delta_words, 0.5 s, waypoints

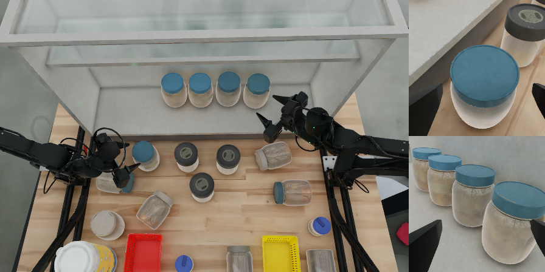R 184 837 482, -69 21 69, 69 -10 72, 79. L -267 926 352, 70 55 44, 54 -1 -84, 79. Camera 1051, -2 91 41, 100 2 0

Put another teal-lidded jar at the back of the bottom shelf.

R right 35 up 31 near 126 tipnear 14 ccw 26 tipright 18 open 1 L right 0 tipaway 0 open 1
